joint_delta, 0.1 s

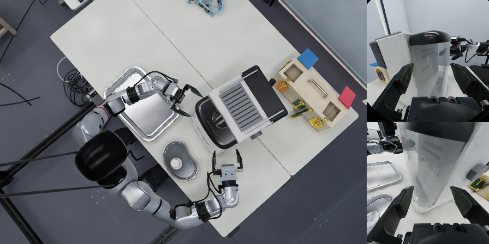R joints -22 -59 -16 15 35 14 71, 325 -238 175, 62 75 -22, 78 -61 12, 75. L joints -50 21 -20 24 -39 -2 -52, 355 -36 206, 25 -94 23, -96 -27 -9, 77. Camera 163 -183 1356, 10 11 -99, 74 -67 0

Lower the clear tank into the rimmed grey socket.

R592493446423532527486507 L537531517428468525495504
